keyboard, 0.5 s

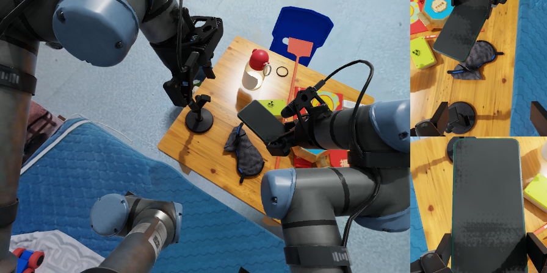R 199 562 222, -28 91 31, 75 1 67, 79. L -3 442 281, 38 91 -17, -41 0 -91, 87. Camera 811, 0 93 36, 100 0 0

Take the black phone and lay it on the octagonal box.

R> d88 f79 s11 e29 x40 L> a6 r13 w3
